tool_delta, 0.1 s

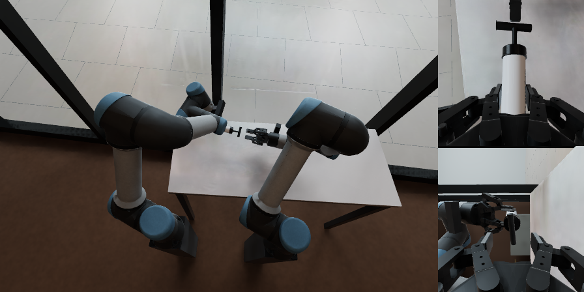R 168 1035 631, -97 1 26, 1 100 -1, 55. L 16 1030 673, 41 91 -11, -26 0 -97, 32. Camera 1144, 1 88 47, 100 -1 0

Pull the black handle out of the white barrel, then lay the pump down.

R500502517500500500501 L500500500500500500468
